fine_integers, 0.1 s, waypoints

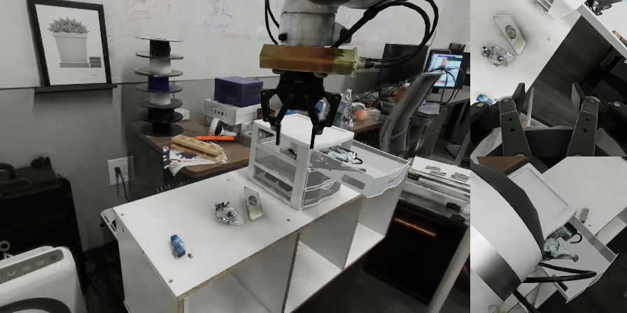R 596 102 206, -6 -2 -100, -80 -59 6, 59. Camera 272 515 393, 70 -59 -40, -61 -79 7
59569,10188,20619,27624,-13921,-723,5934

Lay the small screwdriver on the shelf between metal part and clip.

55862,4015,22345,25524,-17945,-1260,5878
